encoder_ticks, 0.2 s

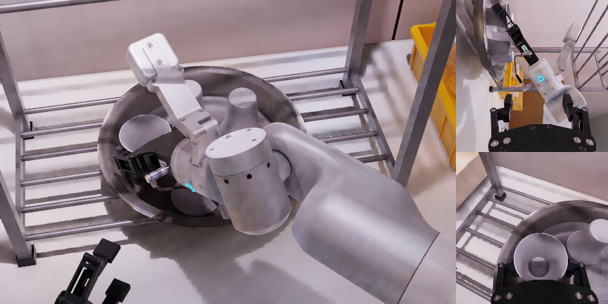R joints 66 2 -67 -52 71 35 -24, 687 71 107, 74 34 -58, 41 -91 -1, 57. L joints 11 26 3 -120 -121 19 16, 467 125 182, 82 -57 0, 0 1 100, 68. Camera 116 76 782, 62 -12 -78, -18 -98 0
2797,2066,1290,1457,2852,2441,1775,57,2173,2341,2079,680,672,2262,2232,68

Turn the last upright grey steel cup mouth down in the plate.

2807,2071,1288,1450,2864,2448,1765,16,2173,2341,2079,680,672,2262,2232,69
